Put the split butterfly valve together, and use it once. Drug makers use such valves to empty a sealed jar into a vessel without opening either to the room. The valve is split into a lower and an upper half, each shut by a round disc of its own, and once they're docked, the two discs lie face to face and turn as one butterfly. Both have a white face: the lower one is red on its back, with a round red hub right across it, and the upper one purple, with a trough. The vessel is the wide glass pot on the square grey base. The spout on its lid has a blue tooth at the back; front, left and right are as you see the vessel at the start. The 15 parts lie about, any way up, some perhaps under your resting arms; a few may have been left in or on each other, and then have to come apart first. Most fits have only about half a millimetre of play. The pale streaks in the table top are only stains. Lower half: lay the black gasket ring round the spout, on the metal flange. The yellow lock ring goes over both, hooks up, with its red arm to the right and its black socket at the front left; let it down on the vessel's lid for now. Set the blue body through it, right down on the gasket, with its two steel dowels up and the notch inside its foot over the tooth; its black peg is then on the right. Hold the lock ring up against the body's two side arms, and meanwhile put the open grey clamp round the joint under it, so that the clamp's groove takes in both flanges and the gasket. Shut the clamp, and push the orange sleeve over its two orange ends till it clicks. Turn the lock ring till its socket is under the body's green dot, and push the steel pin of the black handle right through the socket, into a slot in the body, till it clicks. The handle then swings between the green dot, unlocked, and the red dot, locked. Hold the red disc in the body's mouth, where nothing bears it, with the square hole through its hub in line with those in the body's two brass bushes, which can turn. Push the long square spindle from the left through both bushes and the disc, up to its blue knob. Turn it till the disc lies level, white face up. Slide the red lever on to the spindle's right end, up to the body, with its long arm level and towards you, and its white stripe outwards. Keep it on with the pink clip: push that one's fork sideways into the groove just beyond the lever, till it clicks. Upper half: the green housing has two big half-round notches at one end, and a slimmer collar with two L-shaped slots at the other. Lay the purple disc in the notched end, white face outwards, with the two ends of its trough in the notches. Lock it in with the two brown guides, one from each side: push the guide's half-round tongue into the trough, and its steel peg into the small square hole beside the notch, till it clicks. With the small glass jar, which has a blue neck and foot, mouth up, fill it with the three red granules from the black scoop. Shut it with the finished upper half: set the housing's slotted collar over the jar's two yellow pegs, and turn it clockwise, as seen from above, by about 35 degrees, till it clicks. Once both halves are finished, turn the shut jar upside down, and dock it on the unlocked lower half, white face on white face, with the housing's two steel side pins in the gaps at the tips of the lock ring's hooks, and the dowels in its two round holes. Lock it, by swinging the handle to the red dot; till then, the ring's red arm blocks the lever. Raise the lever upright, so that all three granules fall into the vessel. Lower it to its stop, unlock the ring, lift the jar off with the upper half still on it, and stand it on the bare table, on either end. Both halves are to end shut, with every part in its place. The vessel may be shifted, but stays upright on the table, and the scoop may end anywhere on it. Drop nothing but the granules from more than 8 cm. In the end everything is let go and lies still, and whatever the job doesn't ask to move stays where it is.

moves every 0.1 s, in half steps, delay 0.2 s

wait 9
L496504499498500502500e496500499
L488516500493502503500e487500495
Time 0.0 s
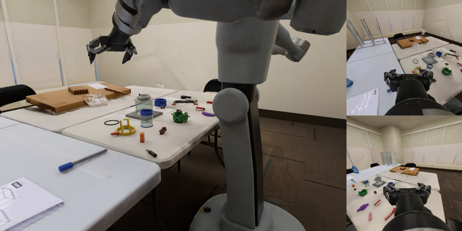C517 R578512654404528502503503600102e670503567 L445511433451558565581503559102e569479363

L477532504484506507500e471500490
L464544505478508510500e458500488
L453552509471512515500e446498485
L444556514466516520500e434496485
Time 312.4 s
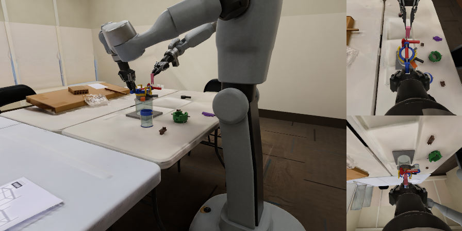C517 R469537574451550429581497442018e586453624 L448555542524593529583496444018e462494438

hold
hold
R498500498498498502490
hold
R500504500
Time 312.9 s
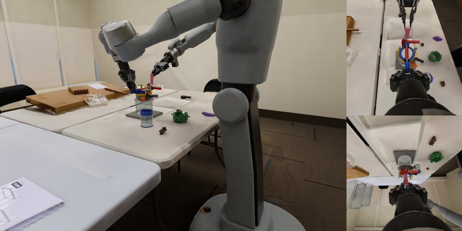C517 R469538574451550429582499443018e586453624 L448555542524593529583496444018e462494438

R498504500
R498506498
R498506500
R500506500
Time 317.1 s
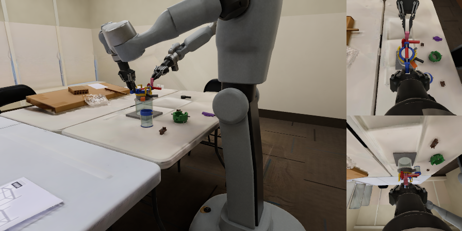C517 R469543574450548428582499443018e584456624 L448555542524593529583496444018e462494438

R500504500
R500504500
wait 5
R500504500500500502521 L502500500500500500520
R500504500500500502521 L500500500500500500520
R500502500500500500518 L500500500500500500518
R498496500500500500505 L500498500500500500506
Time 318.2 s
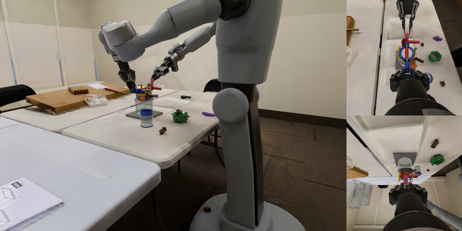C517 R469544574450548428582500443027e584457624 L448555542524593529583496444025e462494438

R498496500
R498494500
R498494500 L500496502
R498494502 L500496502
R498496500
R498496500
R498494500
R498494500
R498496500
R498496502
R498494500
R498494500
R498496500
R498496500
R498494500
R498494500
R498494500
R498494500
R498496500
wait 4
R511482516 L493476493
R524468533 L487454485
R528476534502504498540 L487458485504500501540
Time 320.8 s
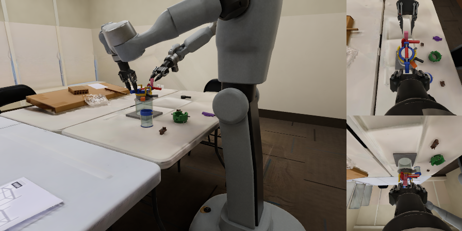C517 R470544574451548428582500443038e584457624 L448554542525593529583495444037e462494437

R529494518502504498540 L500478490506500499540
R531504506502500498540 L505488493506500499530e494472468
R531504508503502496532 L505486493508500500511e492462466
R529500510505502497521 L500484488506500503500
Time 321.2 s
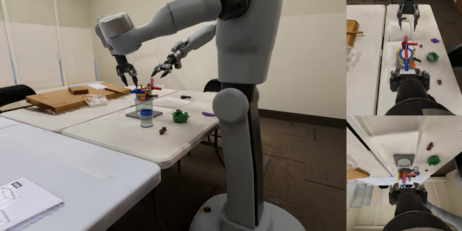C517 R475541578450549429582500442074e590454625 L447547540526591532583496445071e460488434

R527500507504502499510 L504488491506500501500
R526506503502502498500 L509490498508500500500
R527512497503502496500 L509498496508500500500e499478471
R528516493503502496500 L513500496508500500500e500472469
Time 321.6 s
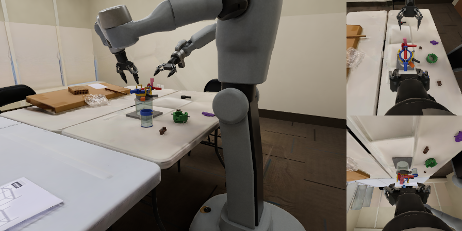C517 R480541580450552431581500442100e596453625 L447543539525590537584499445077e460484428

R528514491503502496500 L507500493506500501500
R528514493505502497500 L511500494508502500500
R526512493505502497500 L513502496509500498500
R526512493503502496500 L511500496509498498500e506488471
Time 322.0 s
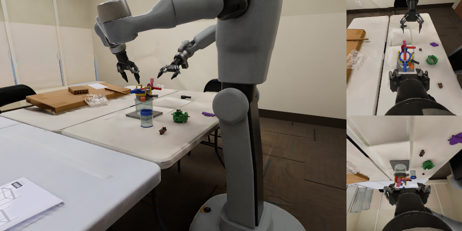C517 R486544579451555433580499441100e600453625 L449542539525587542584502445077e460481422

R528514493503502496500 L513498498510500500500e504482470
R517510495 L505502495
R517508495502502498500 L511502496504502499500
R523512496505502497500 L513500498506500499500
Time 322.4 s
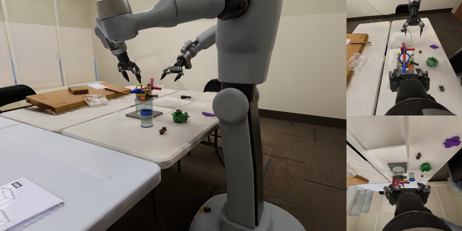C517 R490547577451558434580499440100e604452625 L451542538526584548584505446077e462480417

R528514493 L511502496508498500500
R526512491503502496500 L515500497511500498500
R528514493503502496500 L513500494511500498500e509492473
R526512493505502497500 L511498496508500500500e507490475
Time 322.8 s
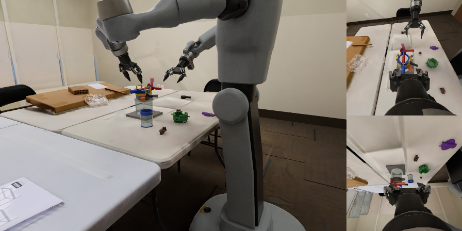C517 R495549576452560436579499439100e608452625 L453541538526581553585507447077e463480413

R525514495505502497500 L511500496508500500500
R526512491503502496500 L515498499509500498500
R517510495 L509502496
R517508495502502498500 L509498498506500501500
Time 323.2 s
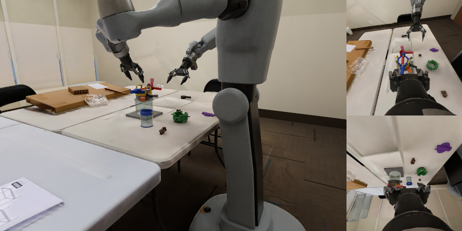C517 R500552575452563439578499438100e612453624 L455540538527577558585510448077e465480409

R521512496 L511498498508500500500
R528514491503502496500 L513500496509500498500
R528514493505502495500 L513500498511498498500
R526512491 L513500496510498500500
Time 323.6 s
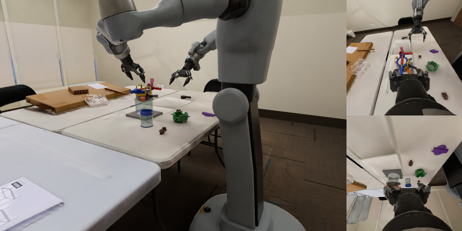C517 R504554574453565441578499437100e615453624 L456540537527574562585512449077e467481405

R526512493502502498500 L515500495508500500500e510492478
R528514493503504496500 L515496497509500498500e510492480
R526514491505502497500 L513500496508500500500
R516508493 L509502498
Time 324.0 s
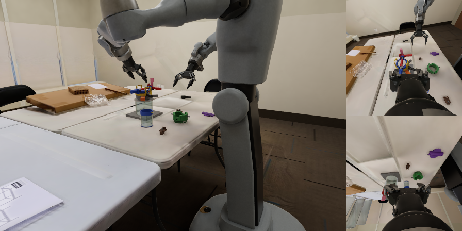C517 R509557573454568443577499436100e619454623 L458539537527569567586515451077e469480401

R517506495500502498500 L511500498506500499500
R521510496503504496500 L511498498509500498500
R528514493 L513500494509498498500
R526512491503502496500 L513498496510498500500
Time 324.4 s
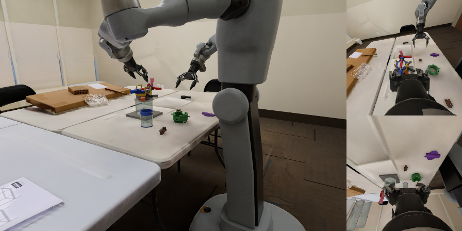C517 R513559572454570445576499435100e623454622 L460538537527565571586517452077e471480398

R526514493505502497500 L515498497510500500500
R524512490505502497500 L515500497509500498500
R526514491 L513498496509500498500
R526512493503502496500 L511498496509500498500
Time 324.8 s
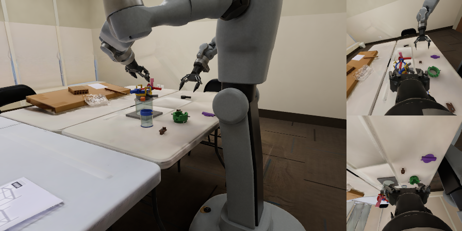C517 R518562571456573448575499434100e627455621 L462538536527560575587519454077e473480394

R517508495 L509500498
R516506493502500498500 L509500498506498499500
R521512496504502499500 L511496498508498500500
R526514493505502497500 L513500496508500500500
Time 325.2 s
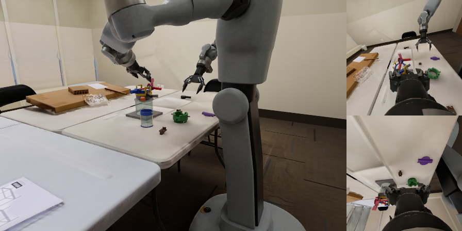C517 R523564569457575449575498433100e630456619 L464537536527556578587521455077e475480392

R526514491 L515498499511500498500
R524512490502502498500 L513498496509498498500
R526514493503504496500 L513500494508498500500
R529514489503504496500 L515498497508500500500
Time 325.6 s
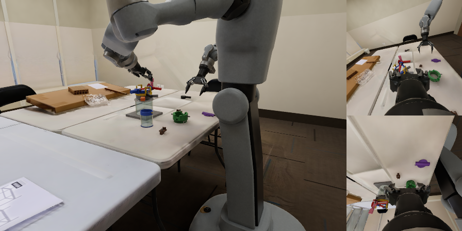C517 R527567568458577452574499433100e634457618 L465536536527550582588523457077e477479389

R529514489503502496500 L515500497509500498500
R520510492 L509500498507500497500
R518510493502502498500 L509502496505500497500
R524512494505502497500 L511500496506498499500
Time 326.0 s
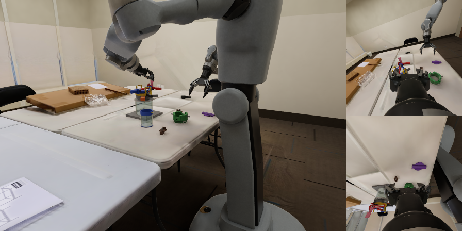C517 R532569567459579455573499432100e638459616 L467535535527545585588525459077e478479387

R529514487 L511502494508498500500
R527514489503502496500 L517502495509500498500
R528516491503504496500 L515502497509500498500
R527514489503502496500 L515500497509500498500
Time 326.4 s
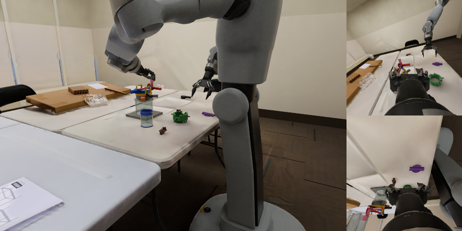C517 R536571566460581457572500431100e642460614 L469534535526540588588527462077e480478385

R529514489503502496500 L513500494509498498500
R527514489503502496500 L513500494509498498500
R518510491 L513502496
R518508493502502498500 L511502498505500497500
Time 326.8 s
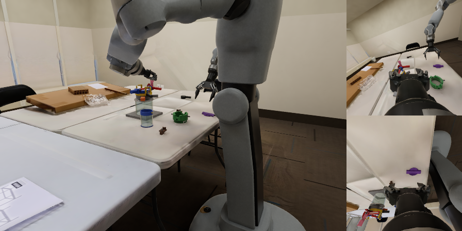C517 R541574565461583460571500430100e645461612 L471533535526534591589529464077e481478384

R524512494503502496500 L511500496509500498500
R529514489503502496500 L513502494509498498500
R528514491503502496500 L511504494509498498500
R529514489503504496500 L515500495509500498500
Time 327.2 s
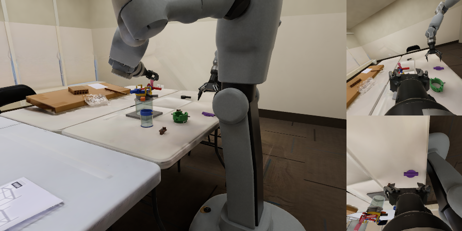C517 R545576564462584462571500429100e648462610 L473532534526528592589530466077e482478383

R526514491503502496500 L513502494506500499500
R525512489503502496500 L509502496506498499500
R522512492 L511502496507498497500
R520510490501502496500 L513502496507500497500
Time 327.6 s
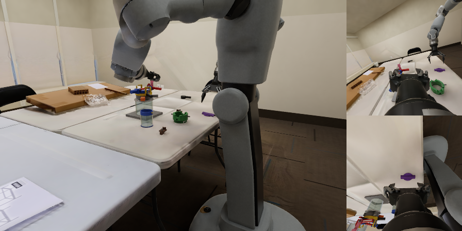C517 R550579563463586465570500428100e651463608 L474532534525523594590531468077e483478382

R513506494 L515500495511500498500
R505500497 L515500495513498498500
L518502493511498498500
L515500495511498498500
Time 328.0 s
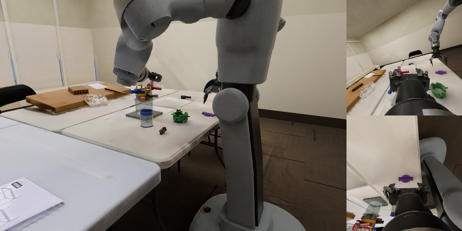C517 R553581562465587466569500427100e653463607 L476531533525516596590533471077e484479382

L515500495511500496500
L515502497509500496500
L509502498
L509502496504498499500
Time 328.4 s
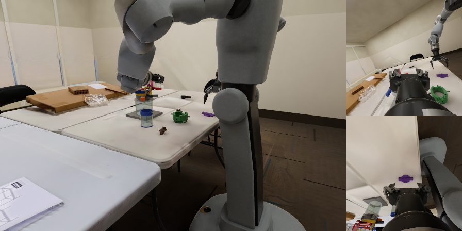C517 R553581562465587466569500427100e653463607 L479530533524507597591533475077e484480381

L511498496508498500500
L515502495509500498500
L513500496507500497500
L509502496507500497500e511518498
